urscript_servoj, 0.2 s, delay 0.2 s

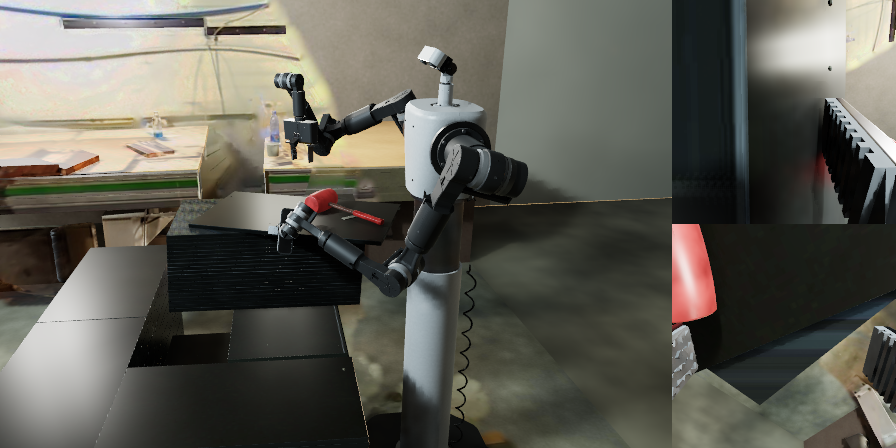R joints -33 54 74 -110 76 147 7, 416 -417 499, -4 1 -100, 67 -74 -3, 80. L joints -106 -111 125 -87 -45 65 -30, 499 -134 310, 4 -94 -35, -13 -35 93, 34. Camera 534 1775 1031, -10 -93 -34, -99 11 0
servoj([-0.5728, 0.9415, 1.2942, -1.9163, 1.3269, 2.5626, 0.1158]) # right
rq_move(0) # right
servoj([-1.8548, -1.9436, 2.1842, -1.5208, -0.7848, 1.1398, -0.5234]) # left
rq_move(146) # left

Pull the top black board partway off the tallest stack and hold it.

servoj([-1.8540, -1.9248, 2.1773, -1.5392, -0.7987, 1.1478, -0.5175]) # left
rq_move(255) # left
